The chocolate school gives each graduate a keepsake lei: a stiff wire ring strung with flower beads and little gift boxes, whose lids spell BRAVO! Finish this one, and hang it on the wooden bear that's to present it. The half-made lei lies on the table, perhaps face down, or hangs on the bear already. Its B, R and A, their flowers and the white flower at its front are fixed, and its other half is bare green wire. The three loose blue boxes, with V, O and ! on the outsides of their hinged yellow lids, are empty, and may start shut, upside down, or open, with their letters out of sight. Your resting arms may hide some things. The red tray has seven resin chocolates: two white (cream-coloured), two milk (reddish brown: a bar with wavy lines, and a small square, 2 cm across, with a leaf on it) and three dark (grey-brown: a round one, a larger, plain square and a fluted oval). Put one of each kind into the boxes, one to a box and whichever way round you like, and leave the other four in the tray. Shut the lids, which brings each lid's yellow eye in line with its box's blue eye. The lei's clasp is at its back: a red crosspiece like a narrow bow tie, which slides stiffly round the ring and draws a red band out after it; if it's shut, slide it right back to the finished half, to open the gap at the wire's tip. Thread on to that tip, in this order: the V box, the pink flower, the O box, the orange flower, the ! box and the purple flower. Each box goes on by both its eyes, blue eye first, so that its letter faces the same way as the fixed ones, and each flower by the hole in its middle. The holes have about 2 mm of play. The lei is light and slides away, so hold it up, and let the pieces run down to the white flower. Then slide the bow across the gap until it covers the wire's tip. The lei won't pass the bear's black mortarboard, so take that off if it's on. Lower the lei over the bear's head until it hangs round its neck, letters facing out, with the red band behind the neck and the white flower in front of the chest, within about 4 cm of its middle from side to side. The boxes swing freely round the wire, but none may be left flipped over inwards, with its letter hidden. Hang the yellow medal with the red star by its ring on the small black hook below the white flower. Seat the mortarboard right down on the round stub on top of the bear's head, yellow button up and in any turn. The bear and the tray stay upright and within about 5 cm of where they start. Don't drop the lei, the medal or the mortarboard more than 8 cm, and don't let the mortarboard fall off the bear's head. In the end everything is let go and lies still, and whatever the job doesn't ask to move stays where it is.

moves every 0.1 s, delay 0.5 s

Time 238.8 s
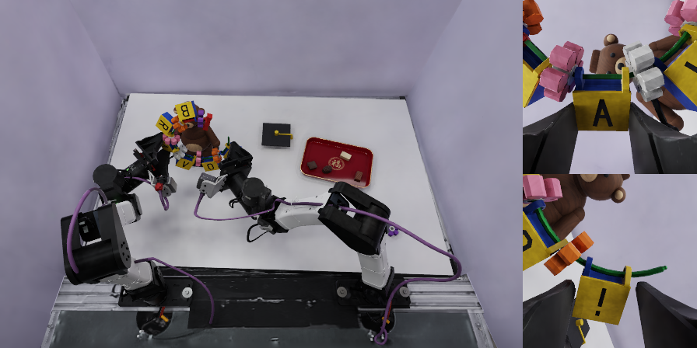C559 R476686383442495582534408518055 L436680389574493567519597488042

R532493510500514507500
R536494504500514507500
R542494494500515506500
R548494486500515505500 L498499501
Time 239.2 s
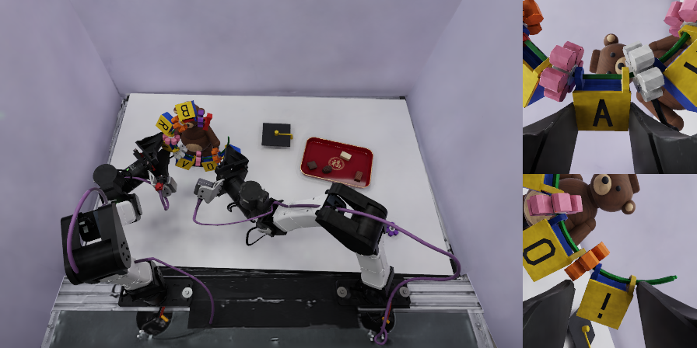C559 R474687382440496580533408520056 L436680389574493567519597488042

R557494492499517504500 L497499502
R564492502499519503500 L496499503
R575486530499522503505 L497499502
R582483549498524502505 L498499502
R593489565496526499508
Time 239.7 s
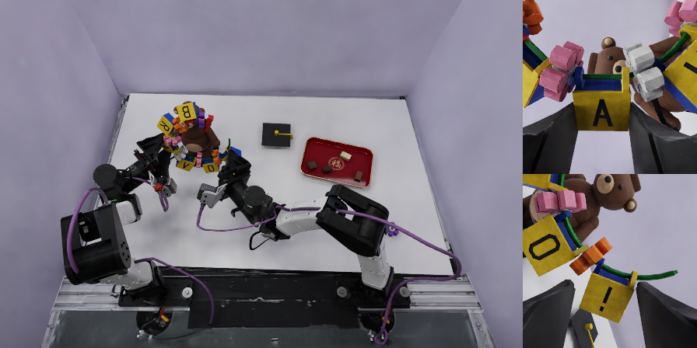C559 R476689378439495579534408520056 L437680389575494566519597487042

R598498568493525496505
R601507560490522494507
R602511552488521494500
R605514542486520495505
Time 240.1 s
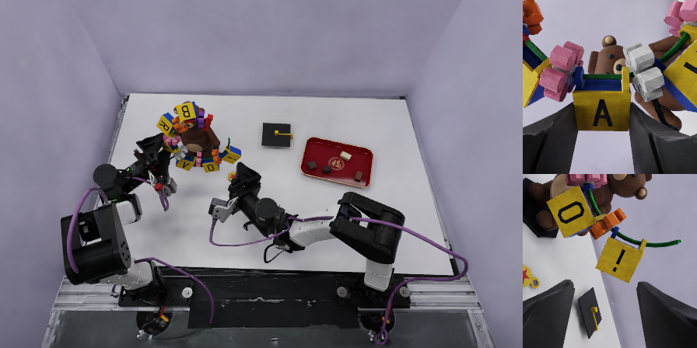C559 R484691372437500578529407523058 L436680389574494567519597488042

R606515534485520496500
R608518523484520498500
R609521515483520499500
R609523503482520500500
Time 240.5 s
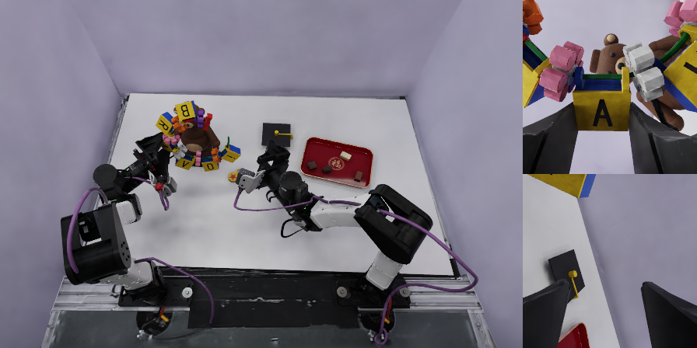C559 R507691390449508585528407525066 L436679389574493567519597488042

R608523496481521502500
R605525484481521504500
R602526476480521506500
R597532465480522509500
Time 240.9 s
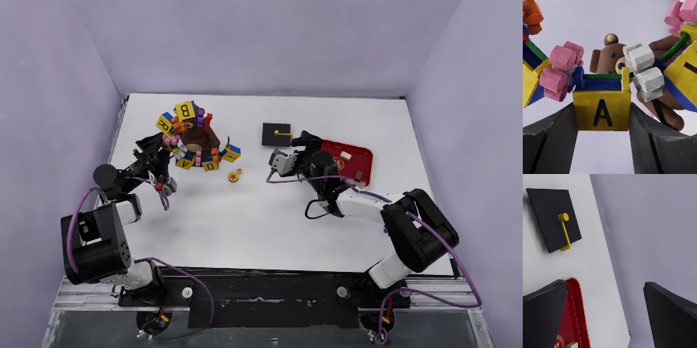C559 R533696399457523588527411537069 L436680389574493567519597488042

R592535458479522511500
R582536450480522514500
R573535446481522516500
R564533438483524521500
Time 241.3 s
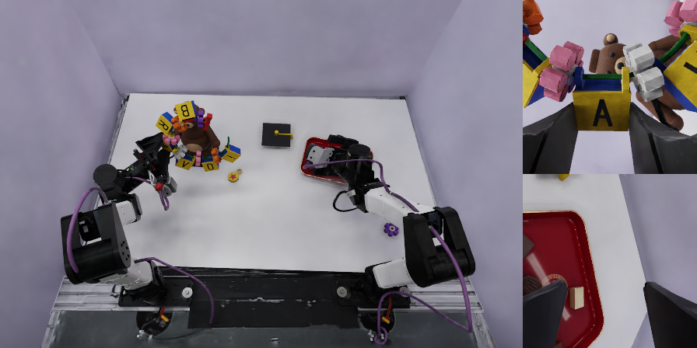C559 R560702398466538586535420549069 L436680389574493567520597488042

R558533431484526525500
R548530425486528530500
R537527423488529534500
R522522429493528536500
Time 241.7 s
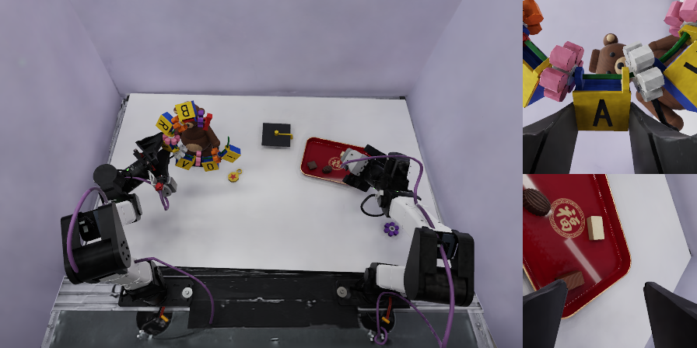C559 R584711387471549582553436556069 L436680389574493567520597488042

R511518436496527537500
R502514451497522530500
R499511464498517523500
R498509478496511514500
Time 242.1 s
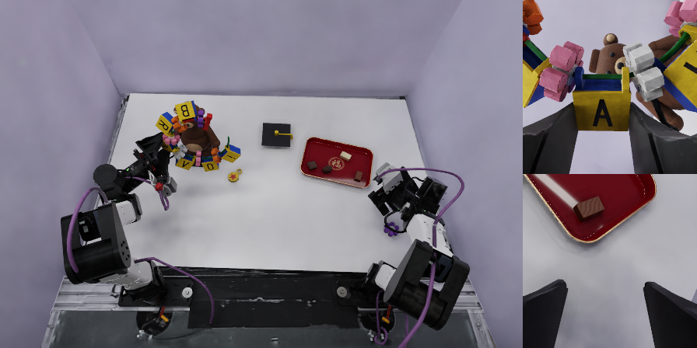C559 R601718365475551583581465546069 L436680389574493567520597488042

R500511485495509508500
R505512489493508503500
R508512489493508501500
R510513489492508500500
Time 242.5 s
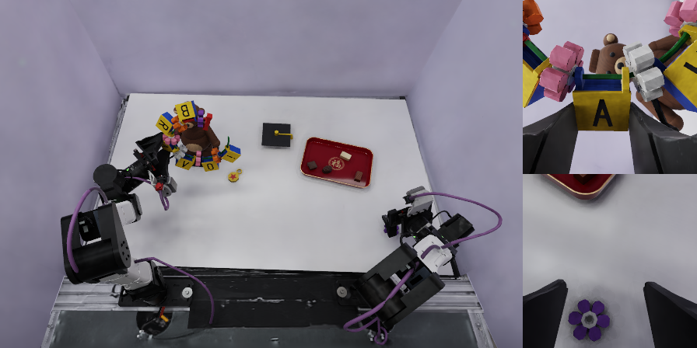C559 R604720351479542588596490528069 L436680389574493567520597488042

R511513489492508500500
R511512491493508499500
R509511493493506498500
R507510494494505498500
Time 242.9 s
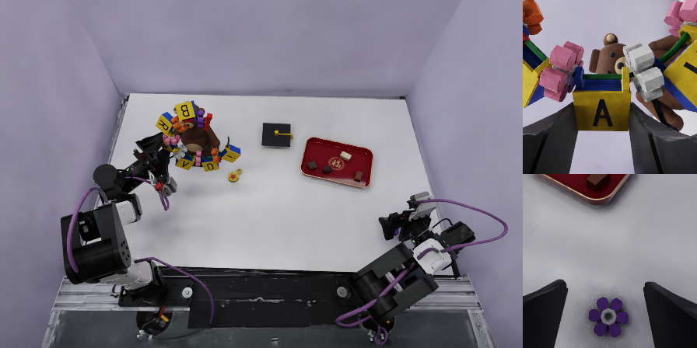C559 R601719349476538589596499527069 L436680389574493567520597488042

R506507496495503497500
R505505497497502498500
R503503499
hold
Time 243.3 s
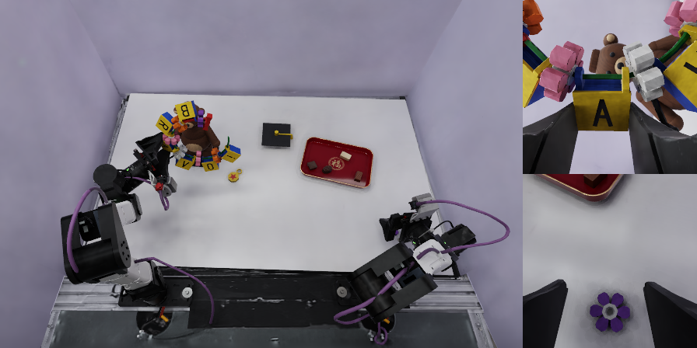C559 R602720348478539589597502523069 L436680389574493567520597488042

hold
hold
hold
R500502501
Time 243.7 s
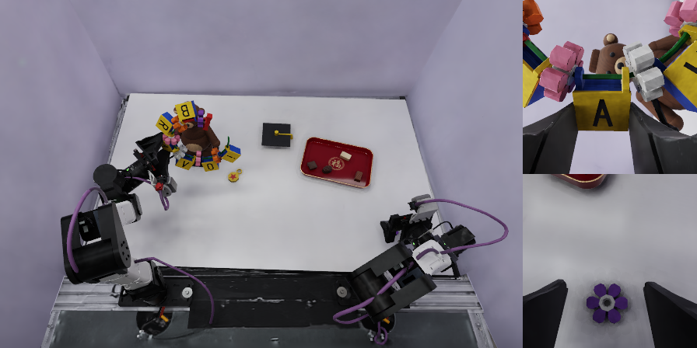C559 R603722346481544588598501520069 L436680389574493567520597488042

R500504500
R500510499
R502513499
R503510500502499498500
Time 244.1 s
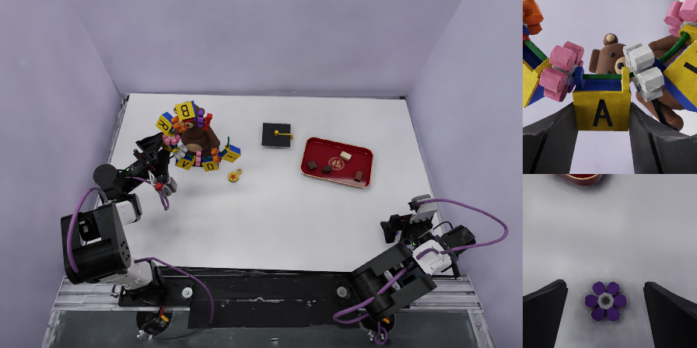C559 R603723346482544588598501520069 L436680389574493567520597488042

R504507502503499497500
R504505503503498495500
R503505503503498496500
R503506503503498496500
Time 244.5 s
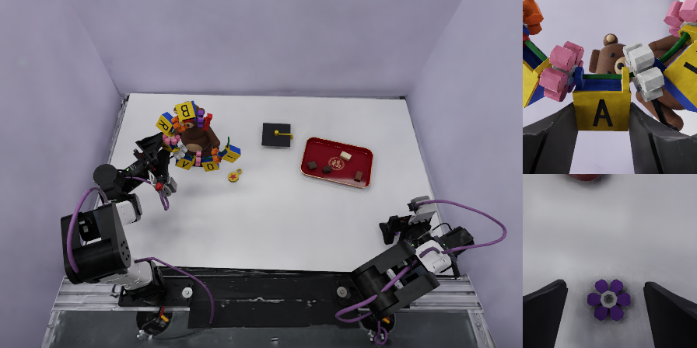C559 R603725346481545587598504519069 L436680389574493567519597488042

R503505503503499496500
R503504503503499496500
R504503504503499496500
R503503503502499498500
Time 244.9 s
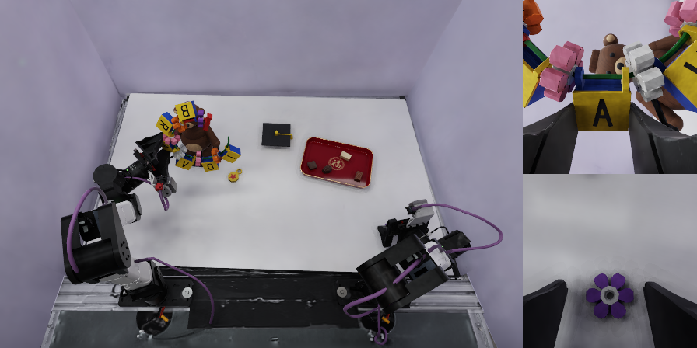C559 R603729345481546587598504519069 L436680389574493567519597488042

R501503502
R499502500
R498502499500500500494
R498502499500500500494
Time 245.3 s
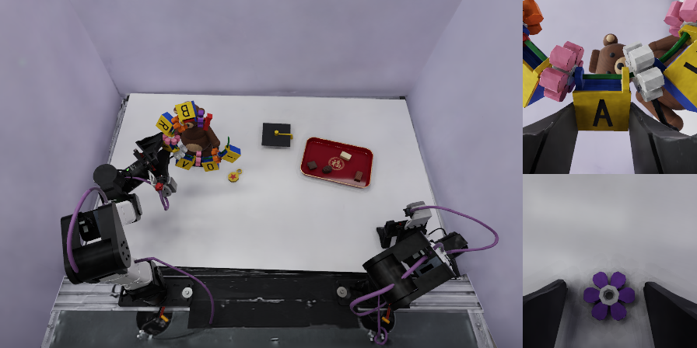C559 R603731345481545587598502520069 L436680389574493567519597488042

R498502499500500500487
R498502499499500501487
R499502499499500500487
R500502499499500500487
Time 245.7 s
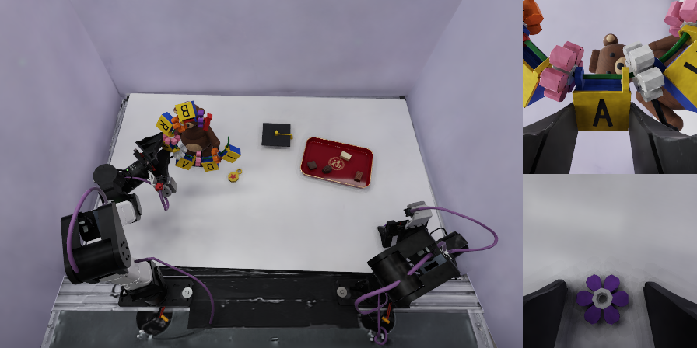C559 R604732346482544588598500520069 L436680389574493567519597488042

R500502498499500500487
R500502498499500500487
R499502499499500500487
R500502499499500500494
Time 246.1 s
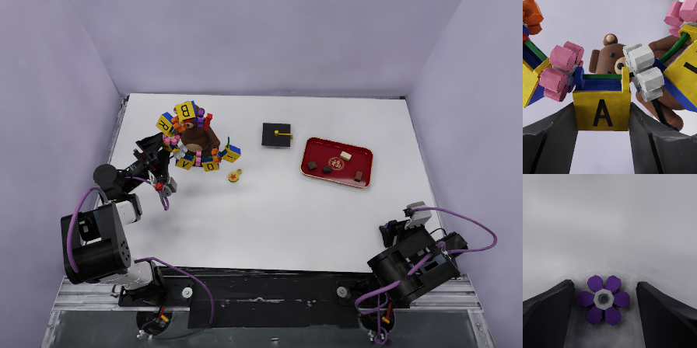C559 R604732346481543588598500521054 L436680389574493567519597488042

R500502499499500501494
R500502499499500500494
R500502499499500500504
hold
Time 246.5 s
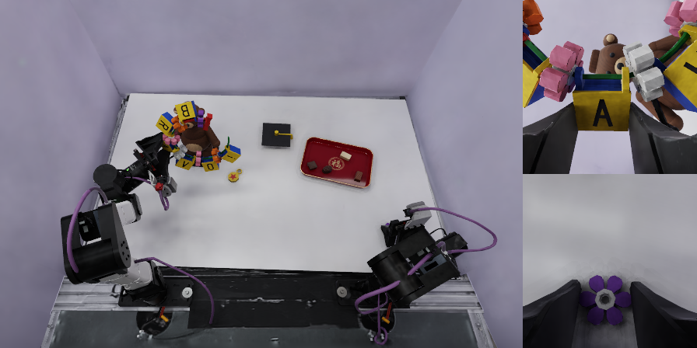C559 R603732346481543588598500521044 L436680389574493567519597488042

R500502499
R500502499
R500502499
R500502499
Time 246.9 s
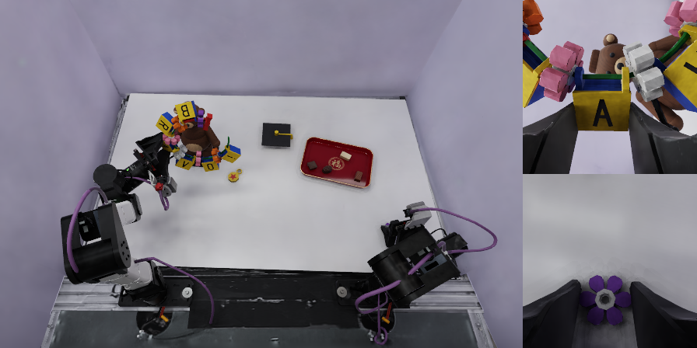C559 R603732346481542589598500521044 L436680389574493567519597488042

R500502499
R500502499
hold
R500497499499501501490
R500492499
R501480499
R501469500
R502455510500497500490
R503442521502492499490
R499435539501486500490
R493432552499482502490
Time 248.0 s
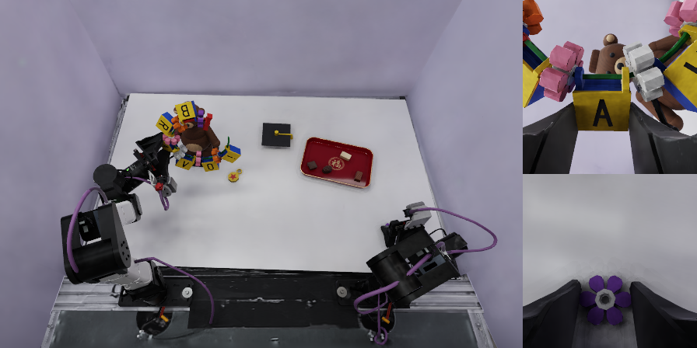C559 R603732346482544588598500520044 L436680389574493567519597488042

R484433562498481503490
R479434566498482503490
R469438565498484503490
R463437565499485502490
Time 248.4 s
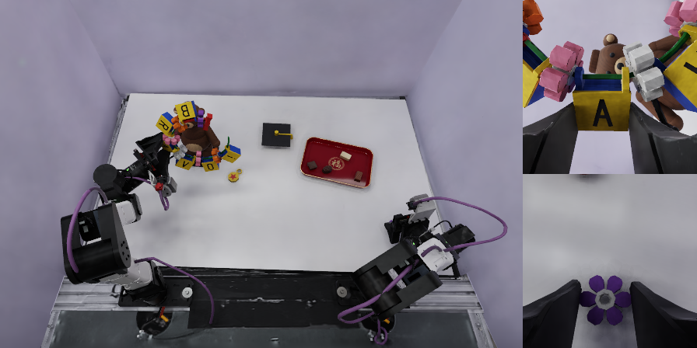C559 R604723347480549585597500523044 L436680389574493567519597488042

R454441562500486502490
R448443559501487502490
R440446553502488503490
R435446550502488503490
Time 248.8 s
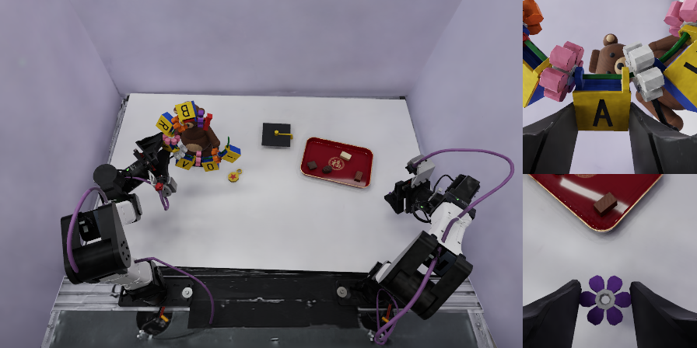C559 R599707365462554575589502545044 L436680389574493567519597488042

R433448543503489504490
R432450538503490504490
R428453530504491505490
R423452527504490505490
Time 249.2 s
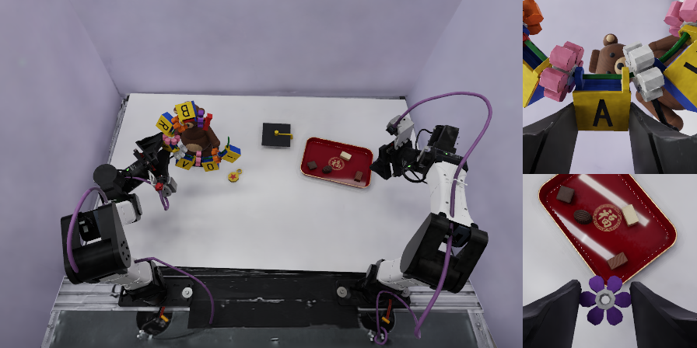C559 R585694383450559563580503560044 L436680389574493567519597488042

R417452521504490506490
R414452517504490507490
R413454508504491507490
R412455502504491508490
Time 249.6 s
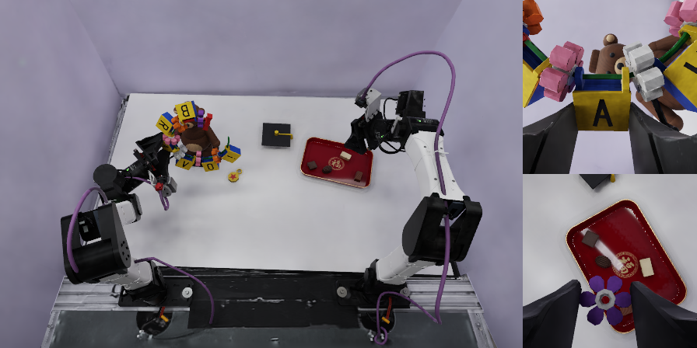C559 R565685396442561554571504571044 L436680389574493567519597488042

R412455495504491509490
R412456490504491509490
R413457484504491510490
R413458479503492510490
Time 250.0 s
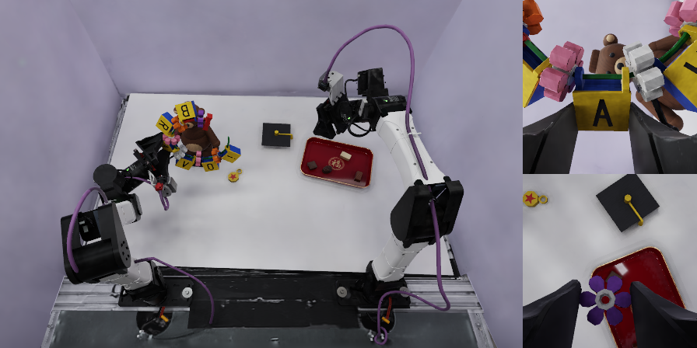C559 R537677402435562545560505580044 L436680389574493567519597488042

R422462477503493510490
R429465477503494510490
R447473484503497510490
R458477490503498510490
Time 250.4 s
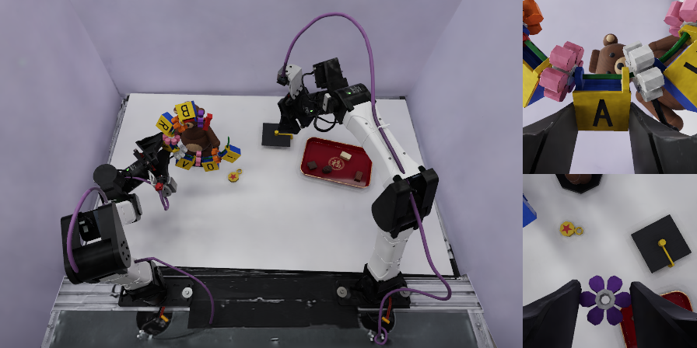C559 R514672400431561538552506585044 L436680389574493567519597488042

R471478497503500510490
R476475502505500511490
R480471504506500511490
R481467503507499512490
